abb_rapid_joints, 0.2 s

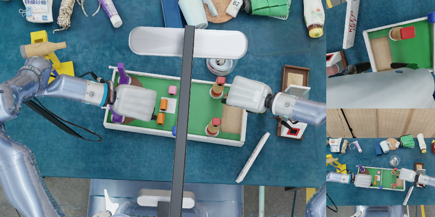R joints 64 -55 -15 -84 -118 58 14, 370 -189 150, -10 2 -100, 29 96 -1, 40, tips -7 92 121, -23 123 145, -25 79 89, -39 79 74, -58 82 68. L joints -76 -63 15 -76 131 69 -12, 334 86 169, -4 -4 -100, -19 -98 4, 29, tips 3 95 121, 24 119 144, 24 77 86, 39 75 74, 56 75 66. Camera 32 7 1244, 28 2 -96, 6 -100 0
T_ROB_R: MoveAbsJ [64.4,-54.6,-15.4,-84.1,-118.3,58.3,13.6], vmax, fine, tool0;
T_ROB_R: g_MoveTo 39.6;
T_ROB_R: Set_thumb [-7.4,92.1,120.8];
T_ROB_R: Set_index [-22.7,122.5,145.2];
T_ROB_R: Set_middle [-24.7,79.1,88.6];
T_ROB_R: Set_ring [-39.0,79.1,73.7];
T_ROB_R: Set_little [-57.5,82.1,67.9];
T_ROB_L: MoveAbsJ [-76.4,-63.2,14.7,-75.8,131.1,69.1,-12.3], vmax, fine, tool0;
T_ROB_L: g_MoveTo 29.0;
T_ROB_L: Set_thumb [3.3,95.2,121.4];
T_ROB_L: Set_index [23.9,119.3,144.0];
T_ROB_L: Set_middle [24.1,77.3,86.3];
T_ROB_L: Set_ring [39.5,74.9,74.3];
T_ROB_L: Set_little [56.3,75.4,65.9];

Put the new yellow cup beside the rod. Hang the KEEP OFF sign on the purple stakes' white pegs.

T_ROB_R: MoveAbsJ [56.7,-57.5,-14.3,-79.0,-113.1,58.0,9.3], vmax, fine, tool0;
T_ROB_R: g_MoveTo 45.8;
T_ROB_R: Set_thumb [-7.3,92.7,120.1];
T_ROB_R: Set_index [-22.7,122.3,145.1];
T_ROB_L: MoveAbsJ [-79.7,-69.4,10.5,-78.0,128.6,63.0,-6.6], vmax, fine, tool0;
T_ROB_L: g_MoveTo 37.0;
T_ROB_L: Set_thumb [3.2,95.6,120.9];
T_ROB_L: Set_index [23.8,118.5,143.8];
